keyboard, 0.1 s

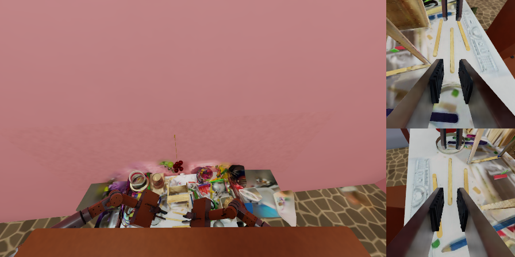R -36 835 209, -70 71 9, 12 0 99, 18. L -156 834 226, 70 71 -9, -12 0 -99, 20. Base. Camera 871, 0 66 75, 100 -1 0

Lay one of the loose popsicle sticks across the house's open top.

R> f2 L> d1 f2 x2
